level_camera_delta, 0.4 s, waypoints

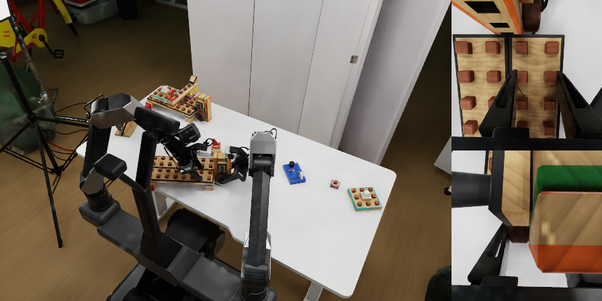R 0 1007 913, -76 65 5, 7 1 100, 51. L -100 979 897, 51 86 -3, -6 0 -100, 45. Camera 1042, 0 69 72, 100 0 0

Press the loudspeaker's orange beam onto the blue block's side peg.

R486499504501500500459 L490498504500500502455
